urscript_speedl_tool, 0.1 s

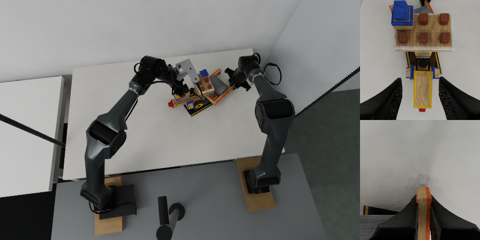R 252 872 522, -3 100 2, 68 4 -73, 15. L -1 718 438, 43 88 20, 38 2 -93, 53. Camera 908, -2 93 37, 100 2 0

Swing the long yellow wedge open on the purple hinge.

speedl(in_tool([0.000, 0.000, 0.000, 0.00, 0.00, 0.00]), a=5) # right
rq_move(255) # right
speedl(in_tool([-0.014, 0.017, 0.071, -0.07, -0.03, 0.04]), a=5) # left
rq_move(113) # left
